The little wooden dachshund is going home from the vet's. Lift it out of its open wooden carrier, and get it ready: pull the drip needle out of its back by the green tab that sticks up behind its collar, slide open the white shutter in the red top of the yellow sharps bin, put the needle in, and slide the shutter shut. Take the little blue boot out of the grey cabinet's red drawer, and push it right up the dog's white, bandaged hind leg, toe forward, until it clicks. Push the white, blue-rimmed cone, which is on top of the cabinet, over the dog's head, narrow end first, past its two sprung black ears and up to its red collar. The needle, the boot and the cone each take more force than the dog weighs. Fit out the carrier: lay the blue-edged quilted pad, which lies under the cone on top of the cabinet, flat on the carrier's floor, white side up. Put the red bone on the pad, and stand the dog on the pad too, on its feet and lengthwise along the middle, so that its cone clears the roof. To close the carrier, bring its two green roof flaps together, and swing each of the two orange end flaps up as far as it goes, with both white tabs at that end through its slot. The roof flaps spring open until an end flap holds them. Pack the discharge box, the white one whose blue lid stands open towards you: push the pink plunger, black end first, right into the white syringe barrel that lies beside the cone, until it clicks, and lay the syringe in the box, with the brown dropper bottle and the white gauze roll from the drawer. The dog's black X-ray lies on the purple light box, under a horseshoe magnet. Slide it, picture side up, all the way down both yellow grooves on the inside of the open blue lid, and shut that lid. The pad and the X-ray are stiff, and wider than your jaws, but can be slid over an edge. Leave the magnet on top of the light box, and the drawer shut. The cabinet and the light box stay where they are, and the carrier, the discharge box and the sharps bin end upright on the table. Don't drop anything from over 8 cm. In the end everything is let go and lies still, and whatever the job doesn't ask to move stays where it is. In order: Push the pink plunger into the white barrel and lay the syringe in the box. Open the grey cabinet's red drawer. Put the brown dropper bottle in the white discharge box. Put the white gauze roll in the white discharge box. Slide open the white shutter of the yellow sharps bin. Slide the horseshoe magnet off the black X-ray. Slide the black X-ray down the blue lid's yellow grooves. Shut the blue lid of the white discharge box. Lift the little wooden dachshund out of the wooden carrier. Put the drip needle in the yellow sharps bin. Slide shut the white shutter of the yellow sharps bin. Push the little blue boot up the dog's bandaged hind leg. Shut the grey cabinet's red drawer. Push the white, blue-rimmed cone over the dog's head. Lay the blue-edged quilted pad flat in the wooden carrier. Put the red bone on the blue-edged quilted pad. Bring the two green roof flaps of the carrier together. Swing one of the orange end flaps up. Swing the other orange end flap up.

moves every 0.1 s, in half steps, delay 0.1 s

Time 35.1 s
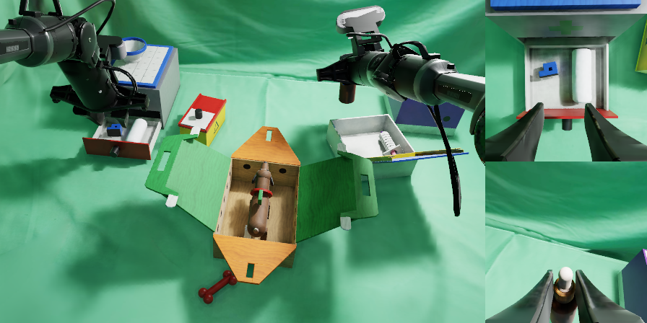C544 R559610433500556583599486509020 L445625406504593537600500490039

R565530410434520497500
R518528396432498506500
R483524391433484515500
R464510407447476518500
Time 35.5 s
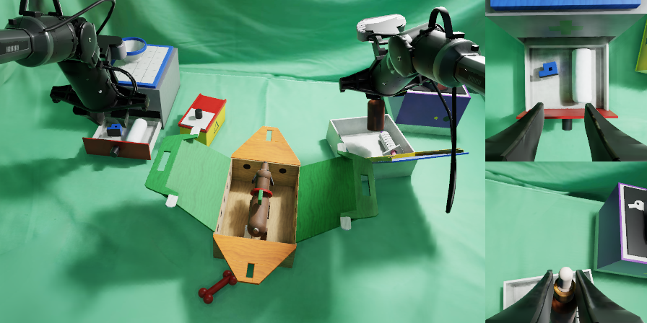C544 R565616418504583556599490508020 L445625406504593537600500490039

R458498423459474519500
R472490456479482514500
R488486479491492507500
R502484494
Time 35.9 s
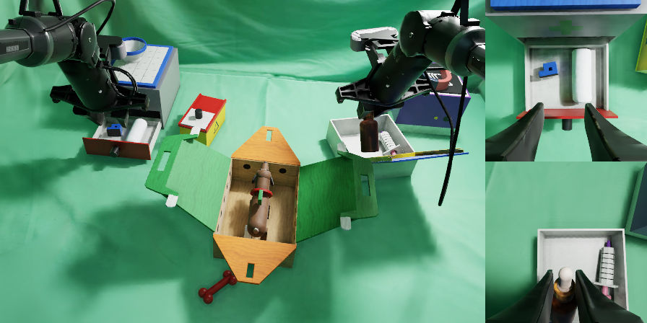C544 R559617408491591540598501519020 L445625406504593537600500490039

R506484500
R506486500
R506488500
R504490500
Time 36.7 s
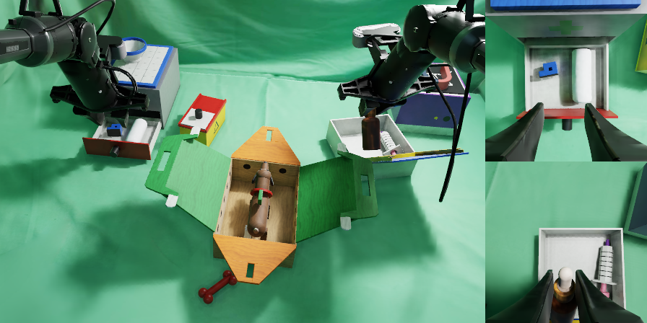C544 R560615408492591540598501519020 L445625406504593537600500490039

hold
R502522502
R504542504
R504560506
R502570506
R498566506
R498558504
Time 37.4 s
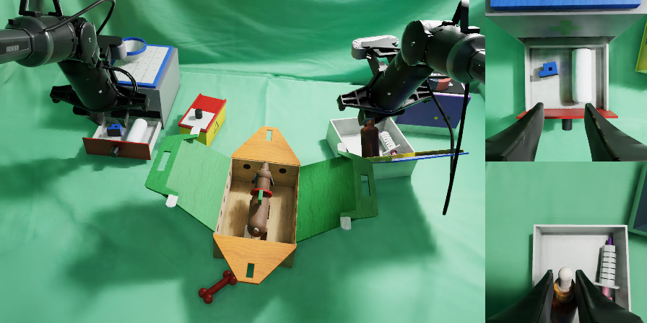C544 R561623408492591540598500519020 L445625406504593537600500490039

R497548510
R495540518
R494538525
R492532529
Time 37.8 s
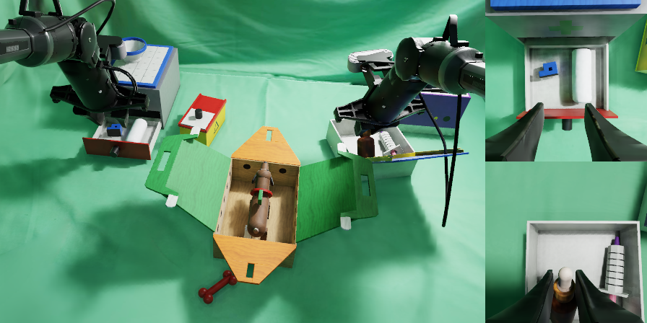C544 R561629410492592539598501519020 L445625406504593537600500490039

R492530529
R492536527
R492542523
R491548519
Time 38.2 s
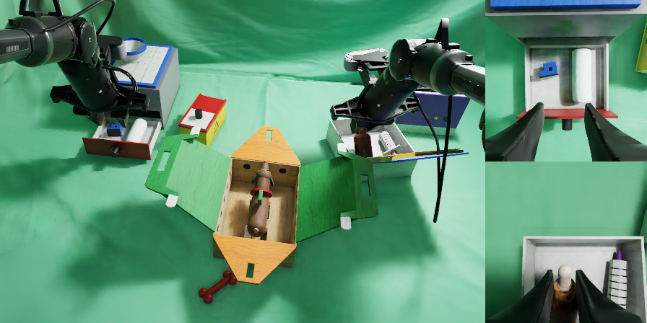C544 R560630414491591541598500519020 L445625406504593537600500490039

R493552515
R493556513
R493560511
R493562509
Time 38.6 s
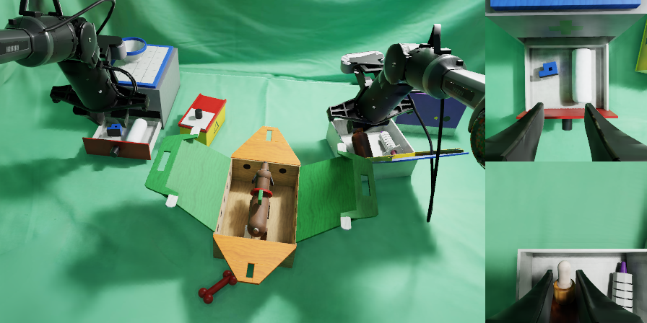C544 R560634418491590542598501519020 L445625406504593537600500490039

R494554502
R496544496
R496534494496500500514
R494528496498500500508
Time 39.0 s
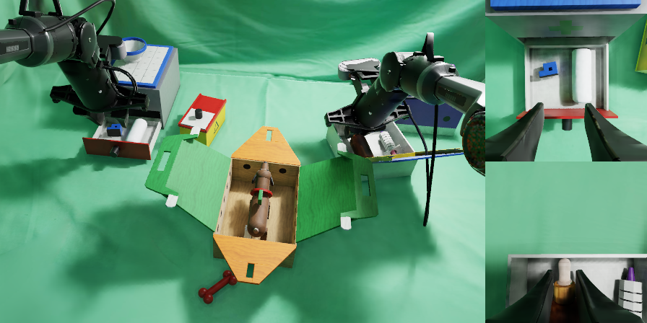C544 R560637418491591541598501519025 L445625406504593537600500490039

R494526496
R494524496
R496520496
R498512498
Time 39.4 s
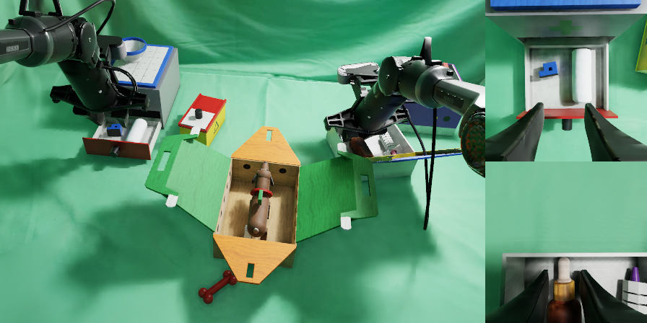C544 R560640418492591541598501519028 L445625406504593537600500490039

R498504500
hold
hold
hold
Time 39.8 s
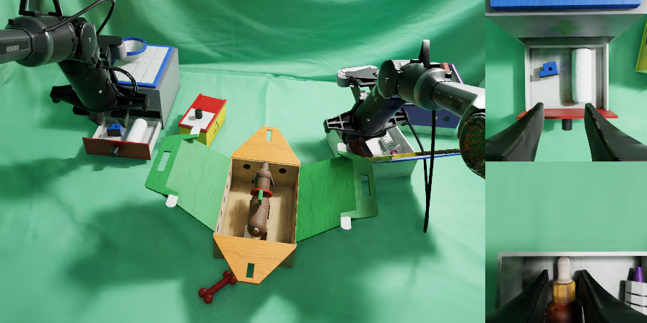C544 R560641418492591541598501519028 L445625406504593537600500490039

hold
R498478498 L518514503498500500500
R498458498 L532526503494500500500
R498436496 L535536507
R500416498 L527538510
R500418498 L511546515
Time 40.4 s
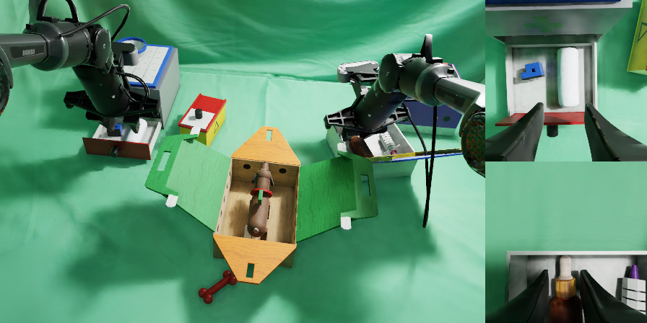C544 R559635418491591541598501519028 L451630406505594533599499489039

R500428496 L504550524
R502454496 L500546528
R502472496 L498540526
R502484496 L498522520
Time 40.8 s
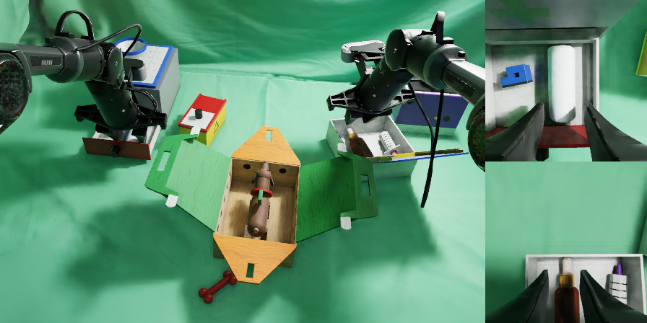C544 R559628418491591541598501519028 L452639408504595532599499489039

R502486496 L495506516
R502486498 L495498512
R502486498 L495496510
R502488498 L495496510
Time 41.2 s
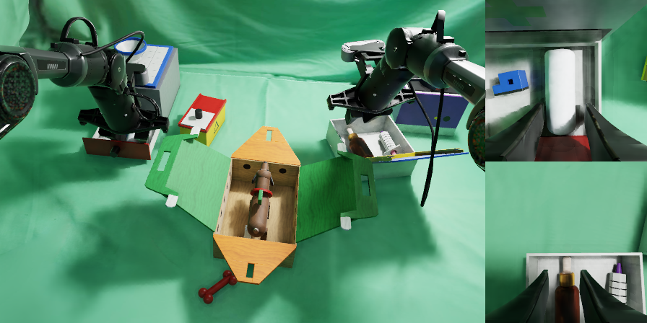C544 R559627418491591540598502519028 L452640409504595532599499489039

R502490500 L495496510
R502494500 L495498508
L496498504
L496500502
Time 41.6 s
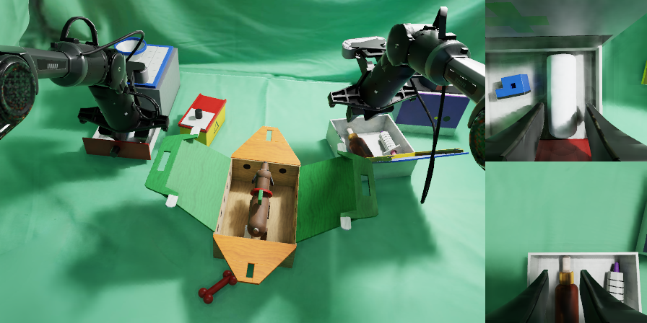C544 R559626418491591541598501519028 L452640410504594534599500489039

hold
hold
L498500500498500500461
L500500500498500500461
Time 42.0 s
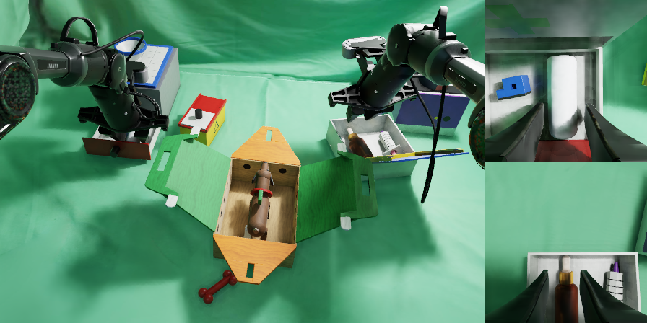C544 R559626418491591541598501519028 L452640411504594534599500489026

L500500498498500500475
L500502496498500500478
L500502494498500500478
L500502496498500500478
L500470494
L500440494
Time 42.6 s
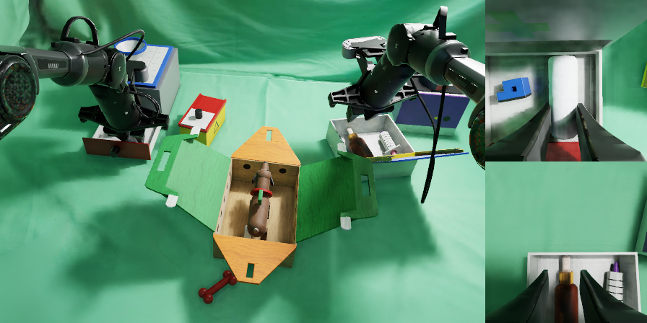C544 R559626418491591541598501519028 L452640410504594534599500490023

L509410493507514507490
L519392492517526513490
L533406489526544522490
L545428484530556528490
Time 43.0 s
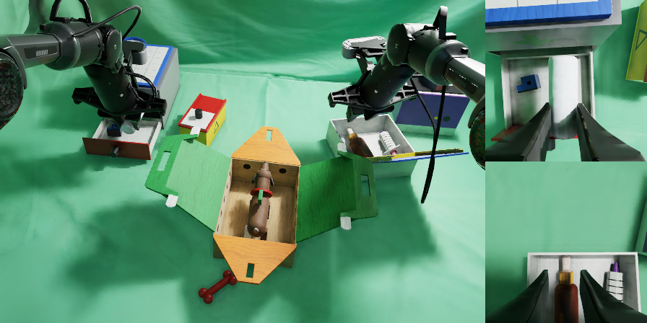C544 R559626418491591541598501519028 L453625410502592539598506481023

L551450480533562531490
L553458482535566531490
L553458484537566531490
L553456486539566531490
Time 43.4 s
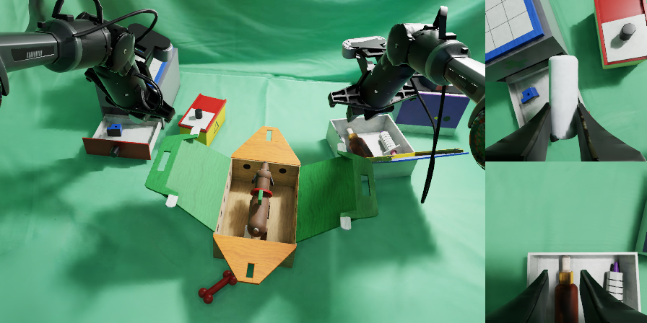C544 R559626418491591541598501519028 L460619406503585552583527452023

L555456486540564529490
L557454483540564529490
L557454483540566529490
L559452481540566529490
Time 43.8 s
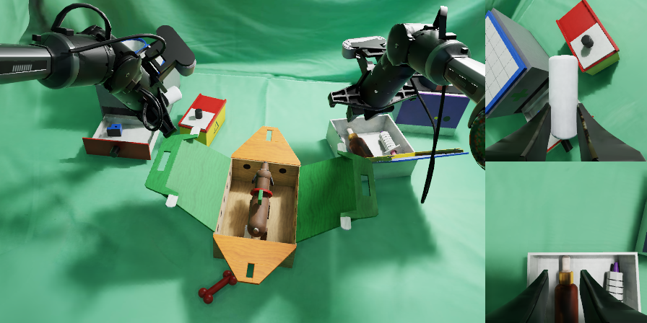C544 R559626418491591541598501519028 L467613403510575566557550435023

R482480481504488506500 L561452479542566527490
R463460463507478509500 L560454477542564527490
R439436445513466515500 L562452477542564525490
R421418436518460521500 L564452475544564527490
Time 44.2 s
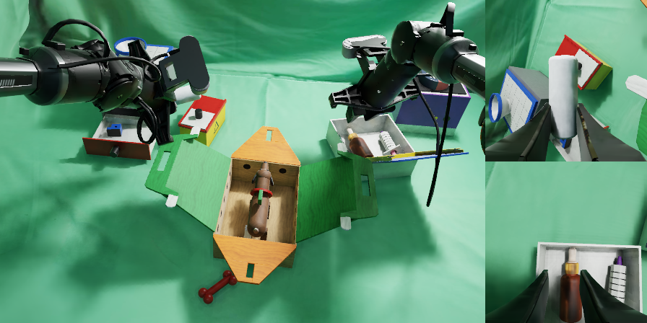C544 R556621412485590541596504527028 L474607400523562575524571433023

R412412431520456522506 L564450473544564525490
R410410427520456522506 L564452471546562524490
R412412427520456522506 L566452469546562524490
R412412425518456523500 L566450469546562524490
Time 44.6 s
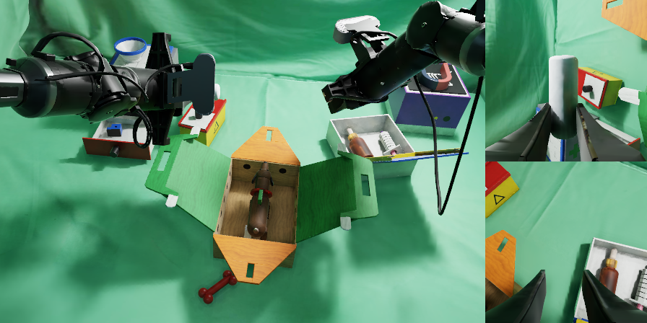C544 R542605400463583543585511551035 L482600397540550577492586449023

R412414425518456523500 L566452467548562524490
R413414419516454523500 L565452465548562522490
R413418417514454523505 L561454465548560522490
R413418417514454521505 L559452465548558520490
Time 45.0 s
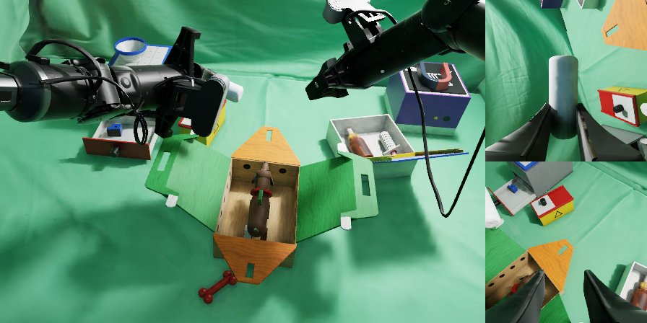C544 R529590388444572540569514571038 L492593393559538571467592479023

R420436430512460519500 L550456470543550517490
R425452442509466517500 L544458474539544513490
R437486471505478512500 L529472484525528506490
R447512492500488506500 L517484491514516503490
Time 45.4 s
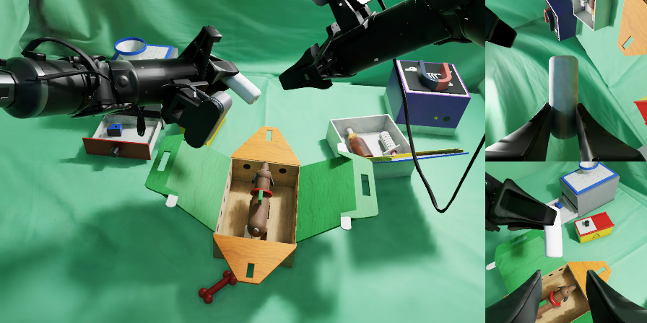C544 R517580379431564533553514584040 L499588389573530562457590508023

R460524505498496502500 L510494495506508500490
R469528515 L506496498
R481518516 L506496498
R489510515 L506494498
